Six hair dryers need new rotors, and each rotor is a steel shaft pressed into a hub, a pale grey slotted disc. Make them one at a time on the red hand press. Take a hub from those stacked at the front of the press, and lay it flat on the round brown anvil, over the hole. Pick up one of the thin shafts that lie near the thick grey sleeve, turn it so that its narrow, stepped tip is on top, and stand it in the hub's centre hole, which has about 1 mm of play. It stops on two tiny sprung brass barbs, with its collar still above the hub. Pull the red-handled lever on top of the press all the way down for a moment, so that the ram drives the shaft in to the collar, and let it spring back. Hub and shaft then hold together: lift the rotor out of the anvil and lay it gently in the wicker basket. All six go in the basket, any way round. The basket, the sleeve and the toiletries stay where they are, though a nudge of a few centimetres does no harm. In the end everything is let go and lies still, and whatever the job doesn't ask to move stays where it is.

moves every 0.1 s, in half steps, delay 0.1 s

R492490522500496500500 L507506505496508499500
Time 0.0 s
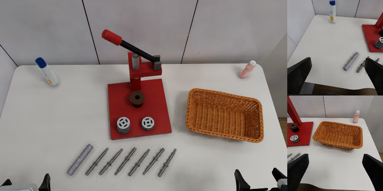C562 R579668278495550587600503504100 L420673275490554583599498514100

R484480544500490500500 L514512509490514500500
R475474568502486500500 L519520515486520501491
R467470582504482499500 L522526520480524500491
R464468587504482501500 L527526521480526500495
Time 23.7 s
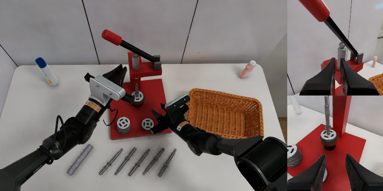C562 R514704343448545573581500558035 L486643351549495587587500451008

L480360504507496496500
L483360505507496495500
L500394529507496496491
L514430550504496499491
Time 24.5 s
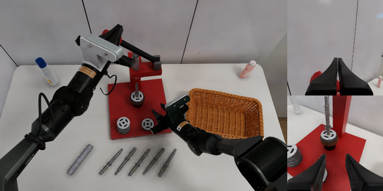C562 R514704343448545573581500558035 L486614361545488588589500455000

L451566512489490506500
L441582510485488507500
L441582510483488507500
L443588509481486506500
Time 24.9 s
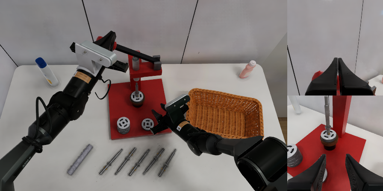C562 R514704343448545573581500558035 L480621361542491590591501458000

L445594509481488506500
L451588508483488507500
L457592509483490507500
L461596508483490507500
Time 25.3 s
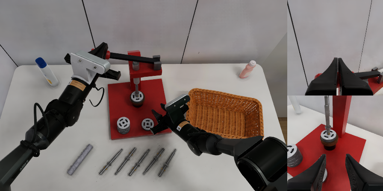C562 R514704343448545573581500558035 L473632361537499593593501463000

L465590507485492505500
L471600508483492505500
L472624512477494507500
L476616513477494507500
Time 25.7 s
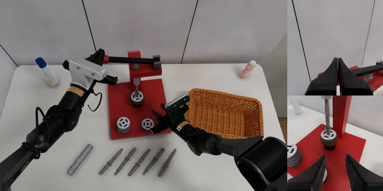C562 R514704343448545573581500558035 L470638360536498593593501464000

L478624512473494507500
L480634514471494510500
L486606511477496507500
L487578509482496503500
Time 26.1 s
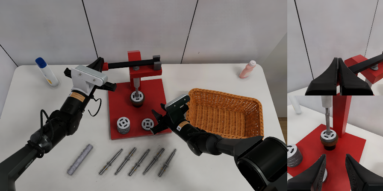C562 R514704343448545573581500558035 L468649361534504594594501466000

L491556506486496503500
L491554506484498503500
L487540496485498505500
L483526485485498505500
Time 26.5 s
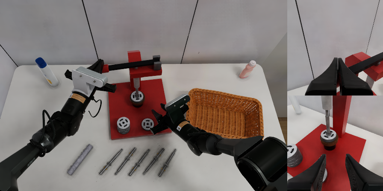C562 R514704343448545573581500558035 L468651361534504594594501466000

L477500468485496505500
L472472452487496505500
L472452440491498504500
L473440436494500503500
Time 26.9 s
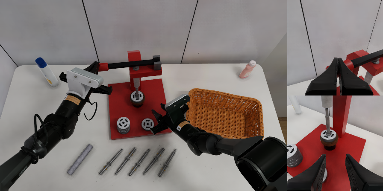C562 R514704343448545573581500558035 L464648357532509594595500468000

L479454443494500503500
L484468450492500502500
L490472467
L494474481
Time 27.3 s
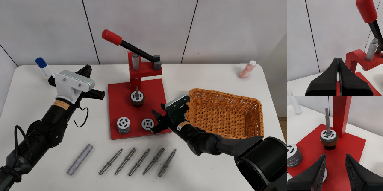C562 R514704343448545573581500558035 L460642349531514594595500469000

L498478490
L499478494
L499478494506500501500
L501478494506500501500
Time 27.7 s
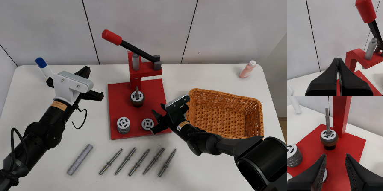C562 R514704343448545573581500558035 L460642348531515594595500469000

L499480494506500499500
L501484496
L504488497
L504492499
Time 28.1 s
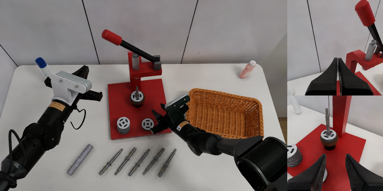C562 R514704343448545573581500558035 L459640347530514594595500469000

L504494499
L502496500
hold
hold
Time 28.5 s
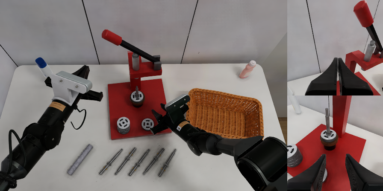C562 R514704343448545573581500558035 L460640347531513594595500469000

hold
R487502509505504503500 L501506496496502503514
R473502520509510506500 L502514491493504504505
R452504536518520511500 L506524487486506503500
R435500552527526515500 L505534485480506504500
R451496542523522512500 L504532487485504505505
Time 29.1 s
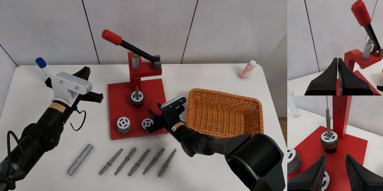C562 R509706346451540577585501553035 L461641345533516593594500467000

R452494544525524511500 L503536485481504506506
R444496548527526513500 L504542481479506506506
R453496542523522512500 L505540483481504506505
R461494549518516509491 L506542480477506507505
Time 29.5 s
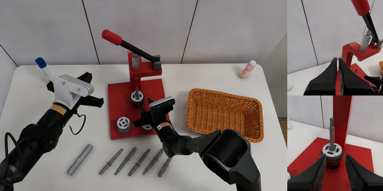C562 R500707353459527587591501542035 L461645343534524591594499465002

R463492560513512506491 L506548476475508507500
R469490561511508504488 L509556472471508510500
R478492553506506501492 L510556469469510510500
R490498533502502500476 L510556469469510510500
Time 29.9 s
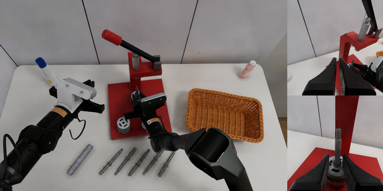C562 R494706361463519591593502537022 L462651339536536586592498462004

R498502519502502498480 L510556469469510510500
R500502508500500498490 L510554469469508510505
R494502503500500498490 L510554467469508510505
R496478503500500498490 L510554467470508512500
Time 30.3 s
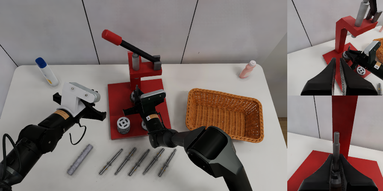C562 R494705364465519592593501536010 L464658335538550578591496458007

R496452501 L508558470468508512500
R498426500 L510560469468508512500
R498402500 L508564470468506514500
R509408496507502503490 L508566470466506515505
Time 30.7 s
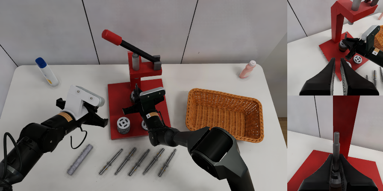C562 R494702364465523591593500536010 L465665330538562569589495455009

R518424490507500505490 L508566470466506515505
R546450485507500503490 L507560472470506514500
R568468483507500503490 L505556473472506514500
R575472487507500505490 L504550477476506513500
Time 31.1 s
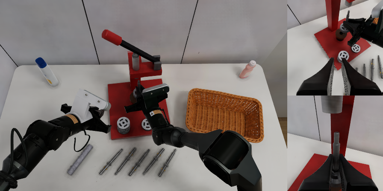C562 R498695361465524590593500536010 L467672325536573558588494453013

R580462501509502504490 L504546479476504513500
R580448511509504504490 L504546479476504513500
R583442518509504502490 L502546477476504513500
R556450515507502503490 L500538482482504510500
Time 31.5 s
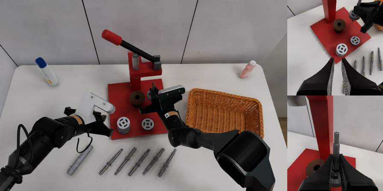C562 R512694360466526591594500535010 L468677322533580550587494451013

R549448523502502500490 L500538482482504510505
R547442533497502496490 L500540482482504512505
R553434543497502494490 L502544479478504512500
R543436541 L500538482482502512500
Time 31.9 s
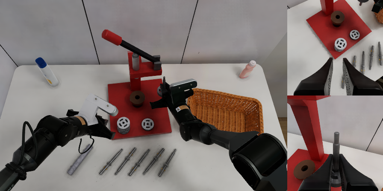C562 R522691363469531590594500533010 L468680320531584543586494449017

R546434536503502493490 L500538480482502512500
R556432534498502490490 L500538480480504512500
R564428536495500487490 L500542478478504512500
R551434531500500492490 L498536480482504512500
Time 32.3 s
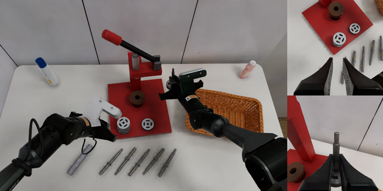C562 R530686368472538588595498531010 L469684318528589537586495448017

R556442524498500490490 L500538478482504512500
R565448520493500487490 L500538478482504512500
R579448517489502484490 L501542475478504514500
R560450517496502491490 L498534480482502512500
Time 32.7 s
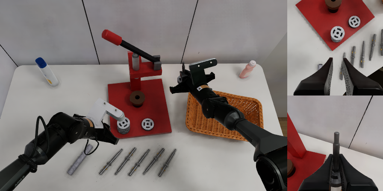C562 R541682371475548584595493532010 L470688315525592531584495447017

R561458508494502491490 L498536480482502514505
R568466503490502490490 L498538478482504514505
R579470499485502487490 L497542476479504516500
R587476495483502485490 L497544474479504516500
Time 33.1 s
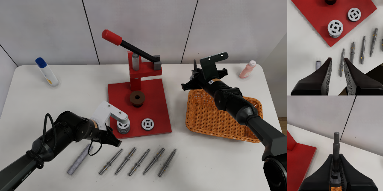C562 R552681371481558579594489531010 L470691313521595524584495446022

R586482489481504487490 L499544472477504519500
R581486486481504487490 L499544472479504516500
R580490480479504488490 L497544472479506518500
R579494476479502488490 L497544472479506518500
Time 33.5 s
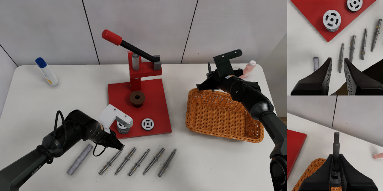C562 R565684367486571569594488531010 L471696310515598516583496444022

R573494475479502488490 L497540472479506518500
R571496470477502488490 L495542473480504520505
R571500466475502489490 L494544471480506520505
R567502466478500490490 L495542473482504520500
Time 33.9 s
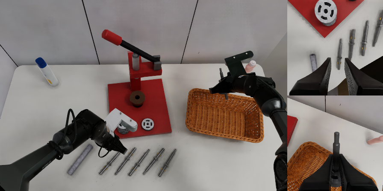C562 R577687361491583556594489531010 L472701307509599508581498441025

R566506461476500492490 L494544471482506520500
R565510457472502493490 L492546471480506520500
R557510458473502495490 L493544473482504520500
R553508457475502495490 L491540477483504518500
